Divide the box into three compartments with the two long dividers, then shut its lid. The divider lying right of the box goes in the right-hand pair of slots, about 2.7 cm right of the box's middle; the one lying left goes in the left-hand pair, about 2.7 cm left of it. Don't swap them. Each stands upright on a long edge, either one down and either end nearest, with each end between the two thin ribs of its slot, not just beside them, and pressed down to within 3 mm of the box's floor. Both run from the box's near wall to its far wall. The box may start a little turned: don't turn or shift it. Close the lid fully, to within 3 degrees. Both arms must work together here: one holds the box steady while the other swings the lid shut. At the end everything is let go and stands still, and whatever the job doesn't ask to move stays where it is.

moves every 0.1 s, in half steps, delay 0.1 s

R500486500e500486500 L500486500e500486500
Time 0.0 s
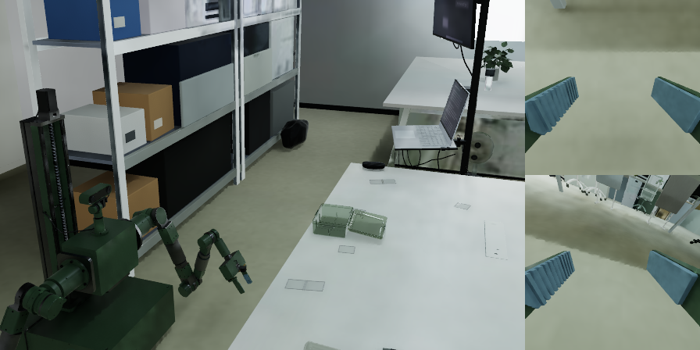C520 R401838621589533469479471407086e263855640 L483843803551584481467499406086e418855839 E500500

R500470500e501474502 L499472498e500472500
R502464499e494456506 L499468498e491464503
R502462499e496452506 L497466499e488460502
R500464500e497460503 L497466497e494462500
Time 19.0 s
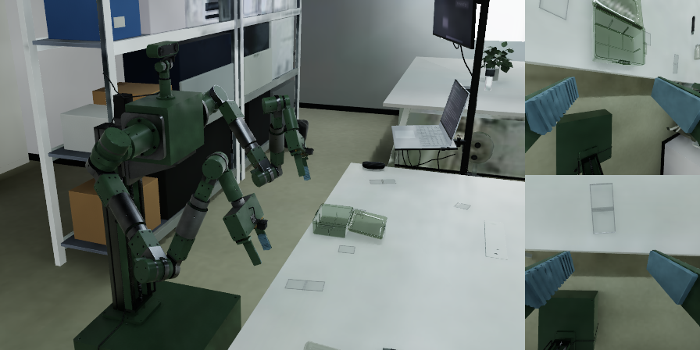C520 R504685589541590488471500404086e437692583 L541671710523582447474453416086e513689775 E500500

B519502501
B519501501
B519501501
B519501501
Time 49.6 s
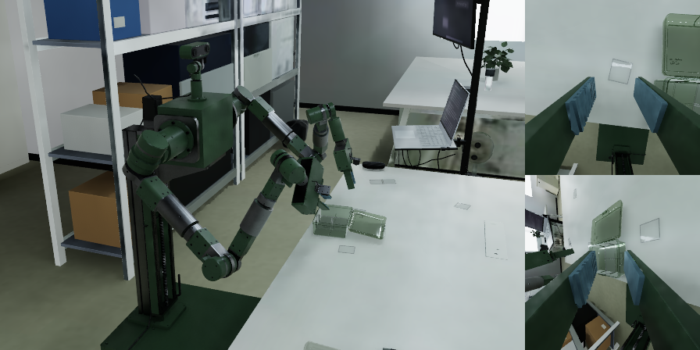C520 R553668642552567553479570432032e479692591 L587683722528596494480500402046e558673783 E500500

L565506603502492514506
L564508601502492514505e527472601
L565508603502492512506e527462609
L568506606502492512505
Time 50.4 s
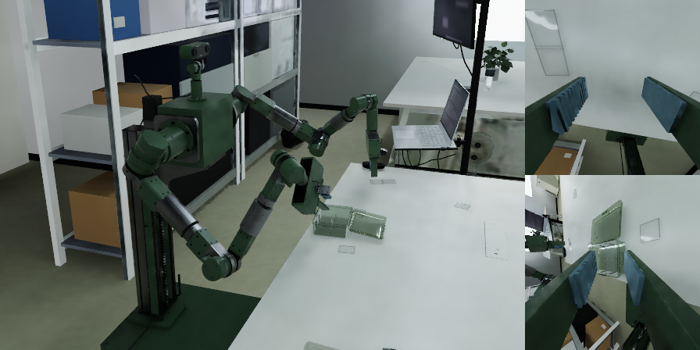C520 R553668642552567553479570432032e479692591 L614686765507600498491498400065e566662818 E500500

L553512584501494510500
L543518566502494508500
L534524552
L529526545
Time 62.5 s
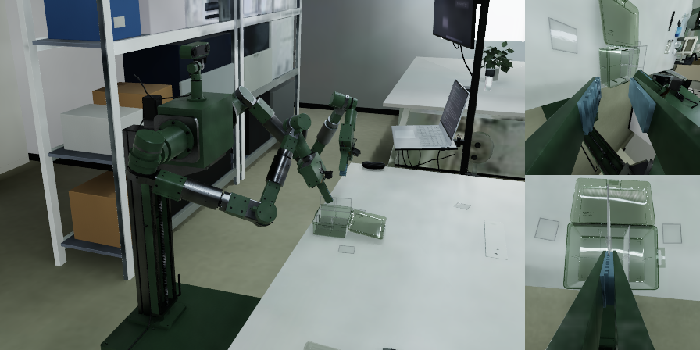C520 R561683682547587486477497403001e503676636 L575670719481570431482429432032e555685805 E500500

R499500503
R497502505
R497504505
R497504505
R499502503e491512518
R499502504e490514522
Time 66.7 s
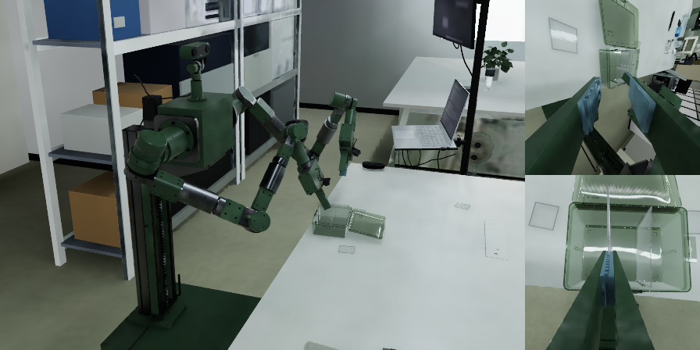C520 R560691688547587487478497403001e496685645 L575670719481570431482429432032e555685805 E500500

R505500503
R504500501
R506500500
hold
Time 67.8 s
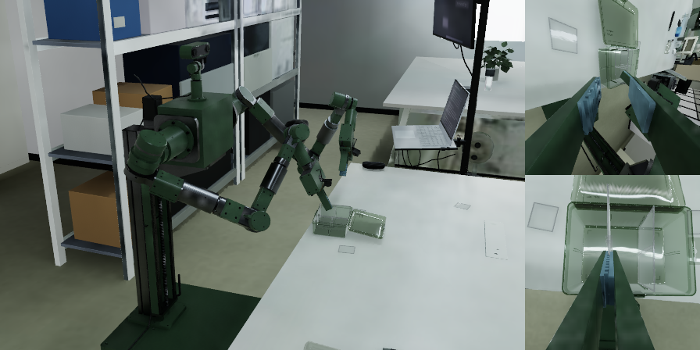C520 R561692688546588487477497403001e496685646 L575670719481570431482429432032e555685805 E500500

hold
hold
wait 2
R501500502500504500499
R501500504500506500499
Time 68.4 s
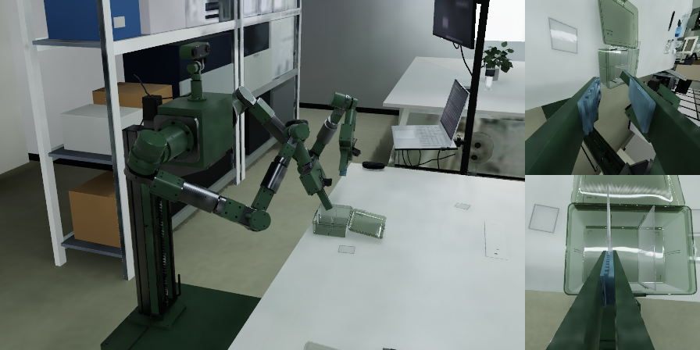C520 R561692689546588486475498403001e496685647 L575670719481570431482429432032e555685805 E500500

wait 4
R500502500
R498504501
R498504501
R498504501
R498504501
R498504501
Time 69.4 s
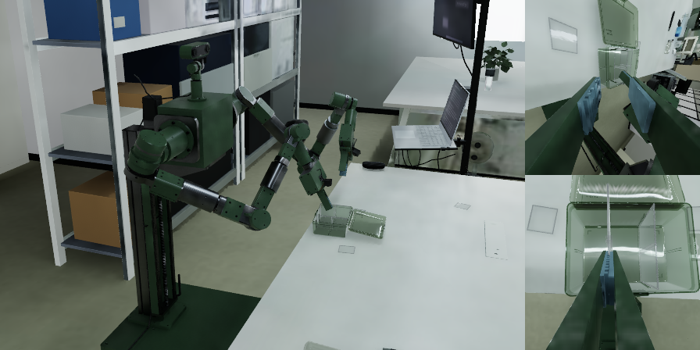C520 R561693689546588484473497404001e496684648 L575670719481570431482429432032e555685805 E500500

R498504501
hold
hold
hold
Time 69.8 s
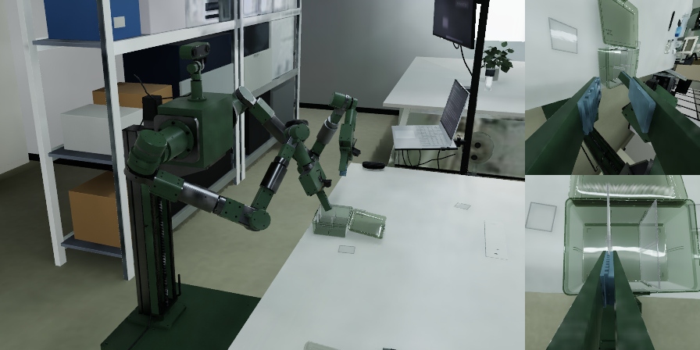C520 R561693689546588484473497404001e496685648 L575670719481570431482429432032e555685805 E500500

hold
R500504500
R500506500
R500504500
R500504500
R500506500
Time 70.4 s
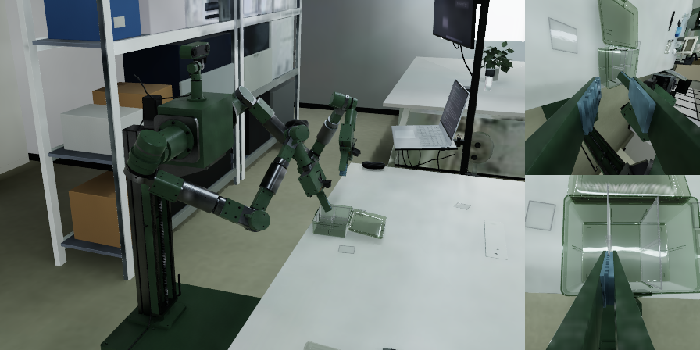C520 R561694689546588485473497404001e495685648 L575670719481570431482429432032e555685805 E500500

R502506499
hold
hold
hold
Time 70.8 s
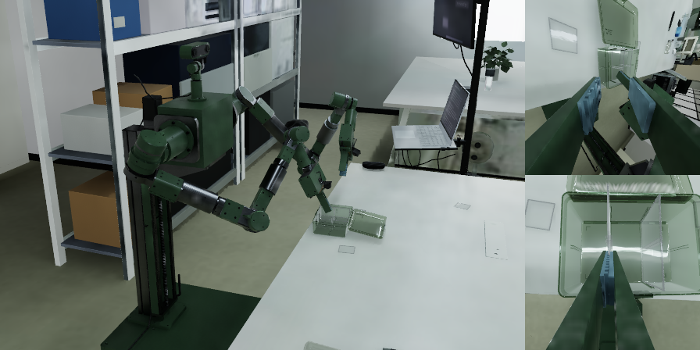C520 R561695690546588485473497404001e495686647 L575670719481570431482429432032e555685805 E500500

hold
R500502500
R500504500
R500506500
R500506500
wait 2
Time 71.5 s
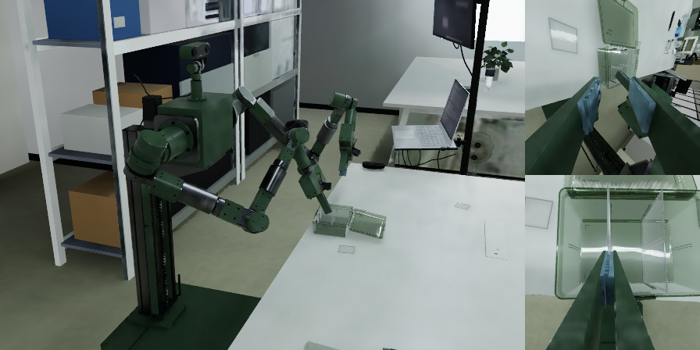C520 R561696690546587485473497404001e494687647 L575670719481570431482429432032e555685805 E500500

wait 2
R500504500
R500506500
R500504500
R500506500
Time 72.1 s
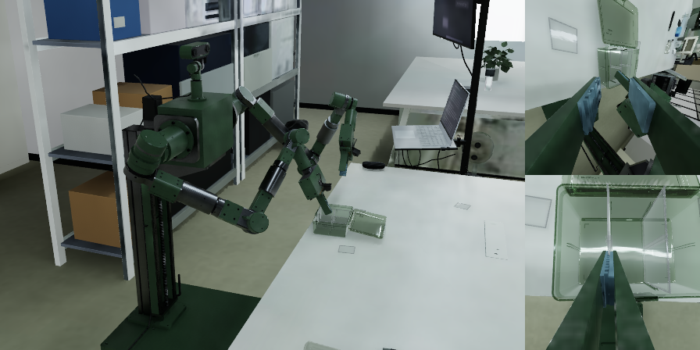C520 R561697690546587485473497404001e494687647 L575670719481570431482429432032e555685805 E500500

R500506500
R500504500
hold
hold
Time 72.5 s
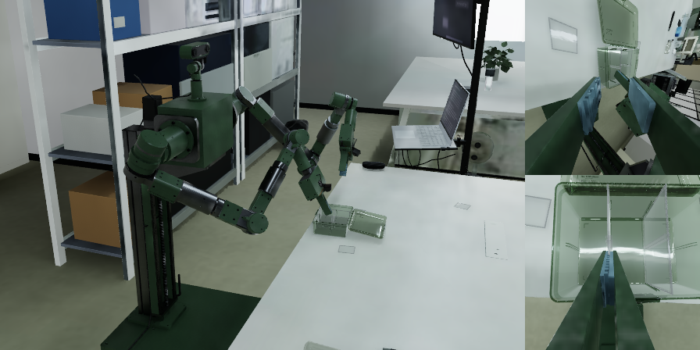C520 R561698690547587485473498404001e494688647 L575670719481570431482429432032e555685805 E500500

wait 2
R500502500500502500521
R500502500500502500521
R500500500500500500510
hold
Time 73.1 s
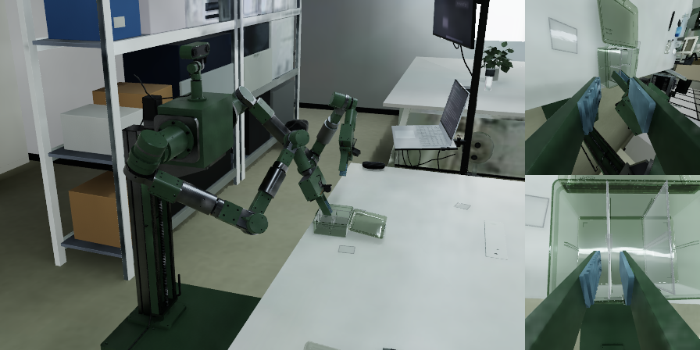C520 R561698689546587484472498404021e494688647 L575670719481570431482429432032e555685805 E500500

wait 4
R500480500 L506502498
R500460500 L509506495
R505452482 L512510492499498498494
R507450464 L516514491499496498494
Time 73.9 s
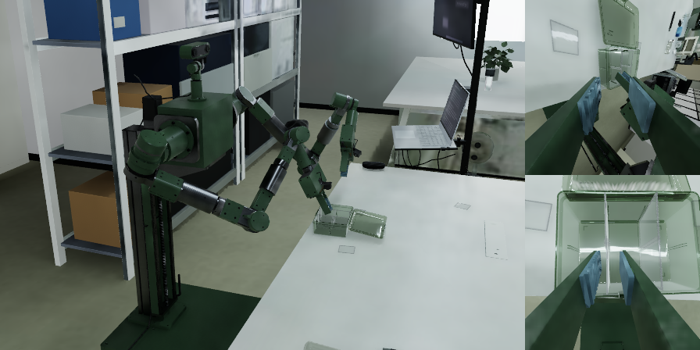C520 R561695689546587484472497404021e495686647 L576671719481570432481429432032e555685805 E500500

R509456438503504501500 L521520487499496498495
R509464417505506503500 L526522483
R503482438518522511505 L531528479499496496494
R497496465531540517505e497500522 L537530478498496494495
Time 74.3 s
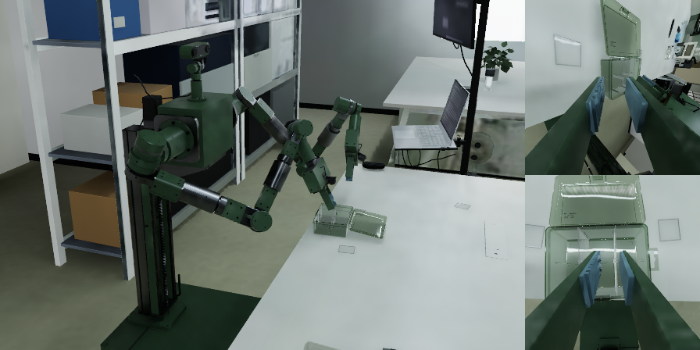C520 R562686675543589486467501406023e499682641 L582675716485570430482429432023e553686804 E500500

R494502477535544518506e493502530 L538534475499496496494
R493504479537544517505 L540536474499494496495
R493506477535542518506 L542536474501494496493
R492506475536542520505 L542536474501496496494
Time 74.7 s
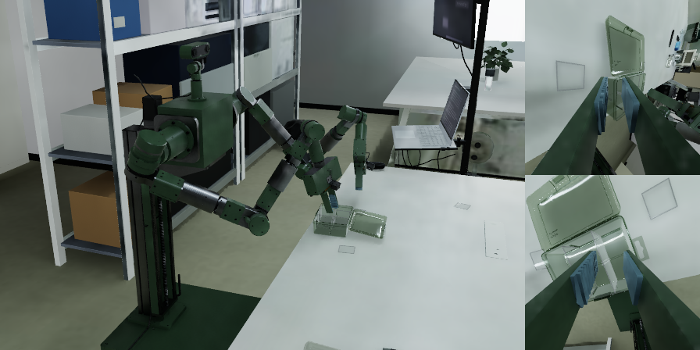C520 R561686669528596499437517424032e498682644 L591683710490570429482429432014e552688802 E500500

R492508475536544520506 L538532475499496496495
R490508476535544518505 L535530478499496496500
R490508476535542518506e501508439 L531528479499496496500
R491508473535540518505 L528524482
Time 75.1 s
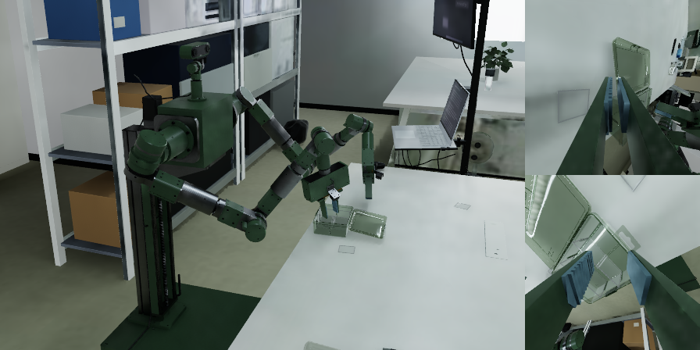C520 R559687665517597518414524456041e498683641 L599690705495570429482429432006e552688800 E500500

R491508473535542518506 L522522484499498496500
R491510473536544520505 L520522485499496496500e491508484
R491510473536542520506 L513518489499498498494e491508484
R494508475535542518500 L505518490500500500494
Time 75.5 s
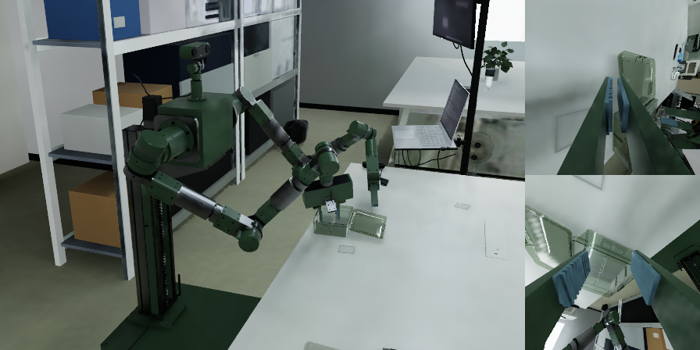C520 R558689659513591540402517493049e495686636 L603695701497570428481429432003e551689797 E500500

R496508480530538515505 L504516492
R495508485528534514500e479524488 L502518493
R497510490523526512500e479524482 L501518491
R498514494515518508500 L500518494
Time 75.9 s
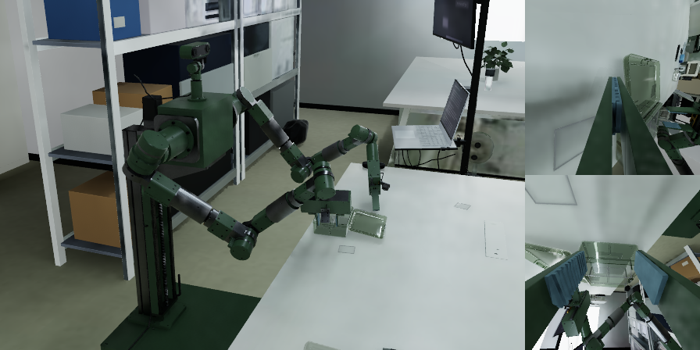C520 R556691655516582555403503522056e491691635 L605699700498569428481429432000e549690796 E500500

R501522504508508504500 L498516494
R504528513 L498516494
R504528518e482518485 L498516494
R504526518e483518480 L498516494
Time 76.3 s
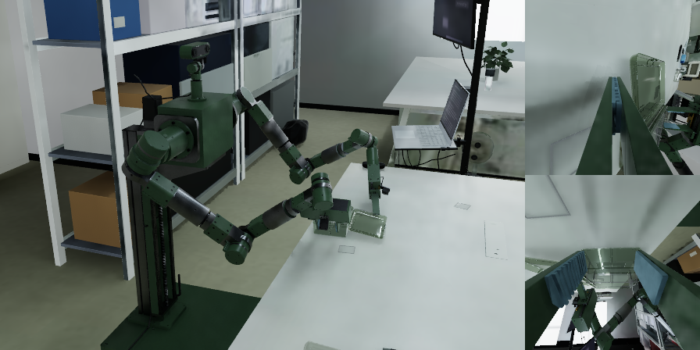C520 R557695656517579559404500528056e488694635 L605702699498569428482429432000e548691796 E500500

R501516508 L499510496
hold
hold
hold
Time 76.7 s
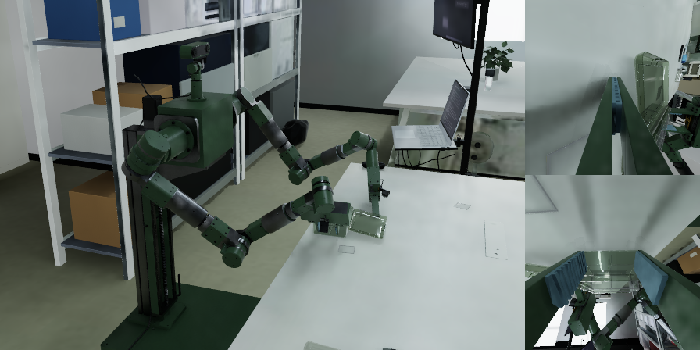C520 R557699658517579559404500528056e486697633 L605704698498569428482429432000e548692795 E500500

R500500500500500500472
R500498500500500500472
R500498500500500500486
R500500500500500500491
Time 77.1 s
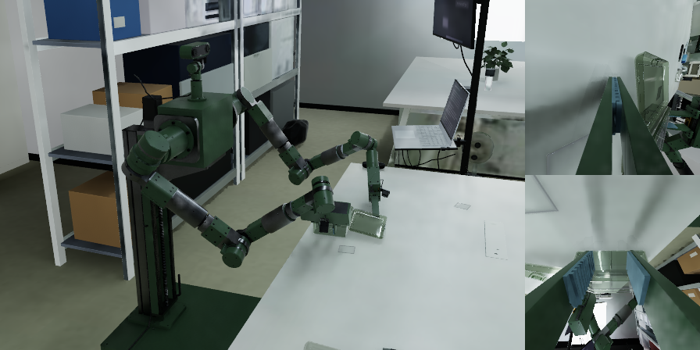C520 R557699658517579559404500528038e486697633 L605704698498569428482429432000e548692795 E500500

R500500500500500500491
R500498500500500500490
R500500500
hold
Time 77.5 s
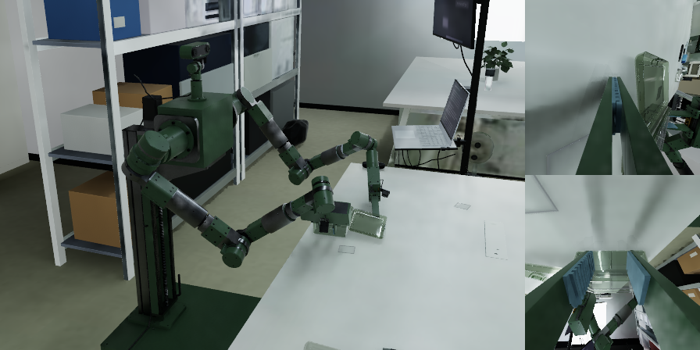C520 R557699658517579559404500528038e486697633 L604704698498569428482429432000e548692795 E500500

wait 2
L496498489
L492498475
L495494472
L500490475
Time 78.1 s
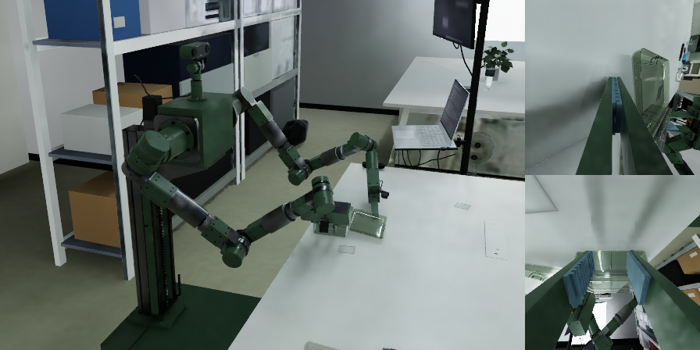C520 R557699658517579559404500528038e486697633 L604704696498569428481429432000e547692794 E500500

L506482479
L510476484
L513466487
L513460489
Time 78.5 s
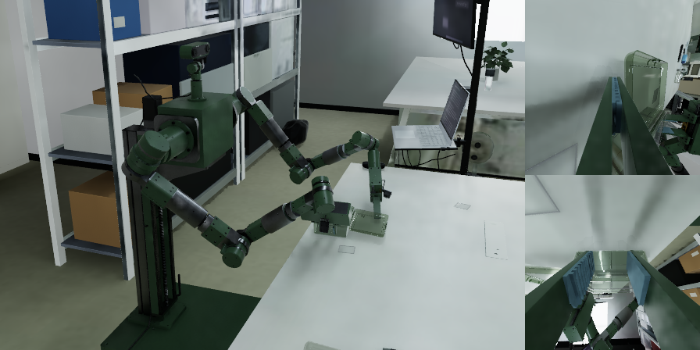C520 R558699658518579559404500529038e486697633 L605701692498570429481430432000e549689790 E500500

L508450493
L503444495
L492438496
L483434499
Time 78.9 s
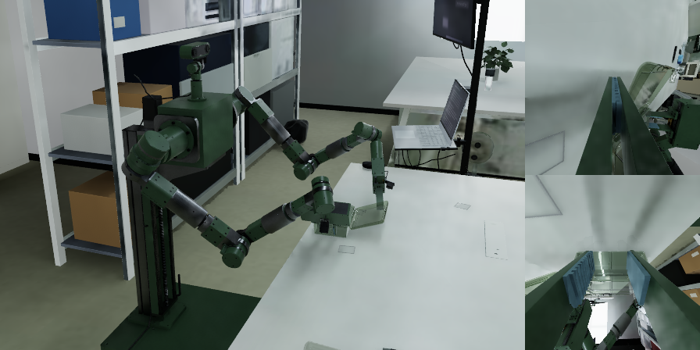C520 R558699658518579558404500529038e486697633 L606691690497570429481430431000e553683788 E500500

L469438502
L459444503e498498486
L449454504e489508485
L442462502
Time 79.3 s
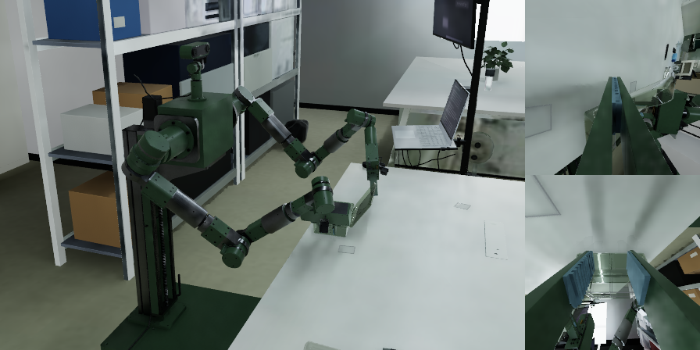C520 R557699658517579559404500528038e486697633 L598678691498570429481430432000e554681786 E500500

L435474502
L434484503
L431494501
L430502499
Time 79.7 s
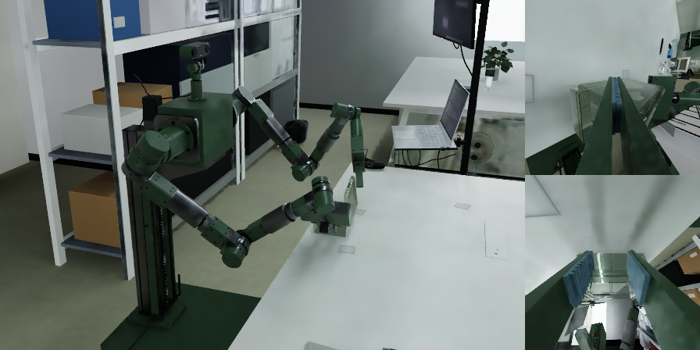C520 R557699658517579559404500528038e486697633 L585672691498569428481429432000e550685784 E500500

L432514497
L435524494
L443532491
L449536491
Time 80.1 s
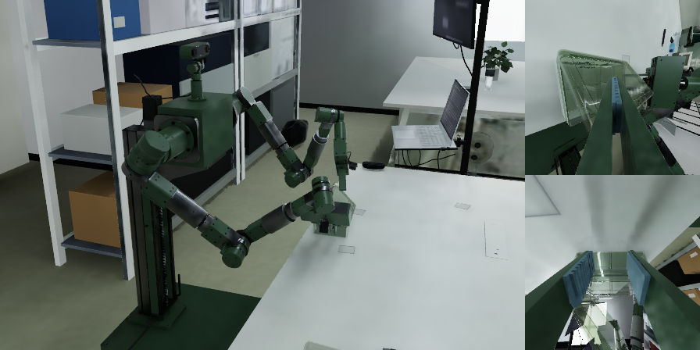C520 R557699658517579559404500528038e486697633 L571676690498569428481429432000e544692783 E500500

L456538493
L462536493e459534497
L473532494e465530497
L479530494
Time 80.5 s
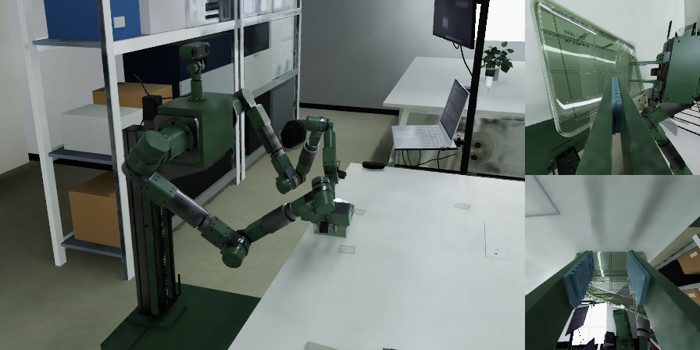C520 R557699658517579559404500528038e486697633 L562684689498569428481429432000e537699783 E500500

L484526497
L489522497
L493520498
L495518497
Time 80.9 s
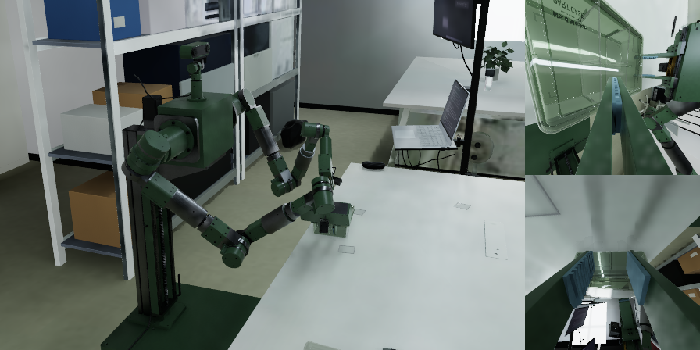C520 R557699658517579559404500528038e486697633 L559689688498570428482429432000e533703783 E500500

L497514499
L498510501
L500506500
hold
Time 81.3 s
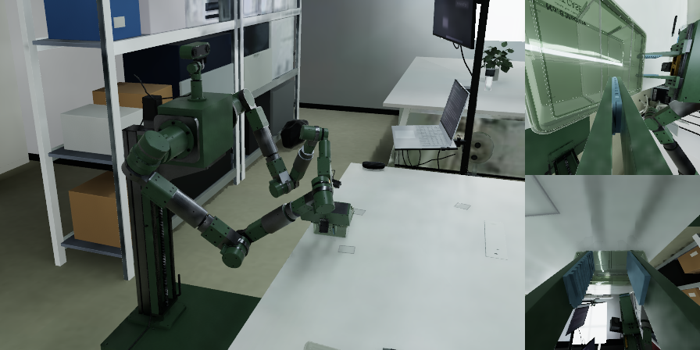C520 R557699658517579559404500528038e486697633 L558691687498569427482428433000e531705784 E500500

hold
hold
R500498500500500500520
R500498500500500500520
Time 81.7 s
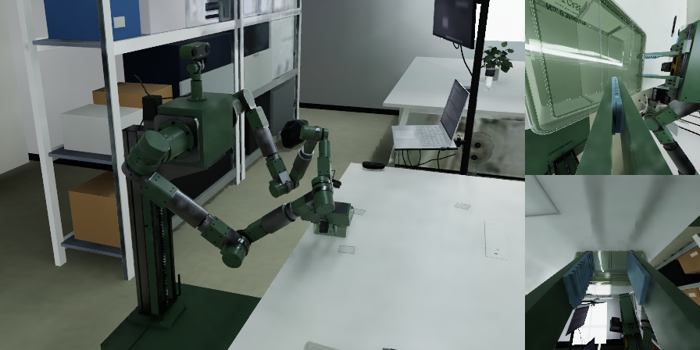C520 R557699658517579559404500528042e486697633 L558691687498569427482428433000e531705784 E500500

R500500500500502500510
hold
hold
hold
